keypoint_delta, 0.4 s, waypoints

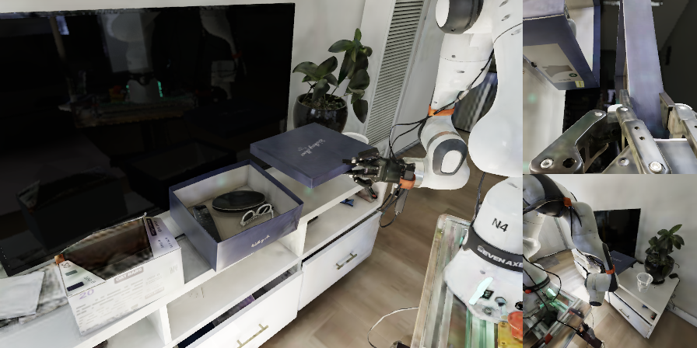R 280 523 902, -99 1 12, -1 -100 1, 28. Camera 918, 2 53 85, 100 -5 0

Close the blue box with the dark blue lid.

R356496405502479506501535505
